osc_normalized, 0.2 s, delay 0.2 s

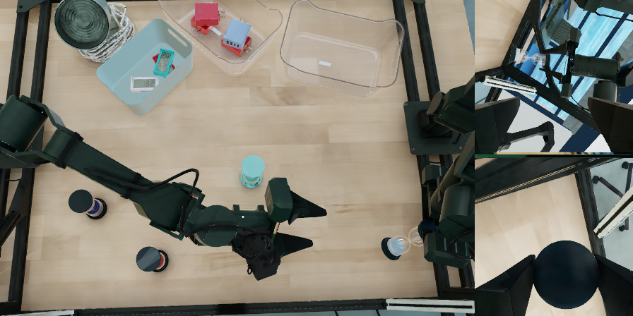R -247 -359 140, -41 1 -91, -87 29 39, 46. L -235 -137 206, -2 -99 -17, 51 -16 85, 80. Camera -308 -4 909, 27 -2 -96, -4 -100 1

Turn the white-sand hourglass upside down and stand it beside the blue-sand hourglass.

[0.015, 0.027, 0.037, 0.131, 0.077, 0.004, 1.00, -0.009, -0.053, -0.001, -0.062, -0.125, -0.095, -1.00]
